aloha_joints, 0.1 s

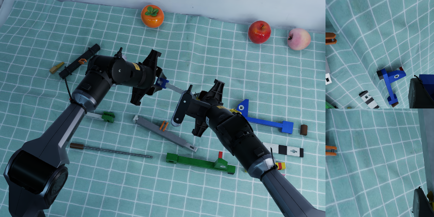R joints 36 98 -79 -12 31 -40, 400 -28 214, 64 31 -70, 77 -26 59, 18. L joints -17 107 -97 -23 54 -78, 441 82 205, 37 -44 -82, 81 -27 52, 24. Camera -5 3 1022, 41 6 -91, 15 -99 0
[-0.295, 1.871, -1.685, -0.404, 0.935, -1.361, 0.24, 0.628, 1.712, -1.372, -0.203, 0.534, -0.691, 0.18]

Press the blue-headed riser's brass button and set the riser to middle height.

[-0.295, 1.868, -1.685, -0.392, 0.946, -1.378, 0.00, 0.624, 1.709, -1.367, -0.194, 0.532, -0.707, 0.00]
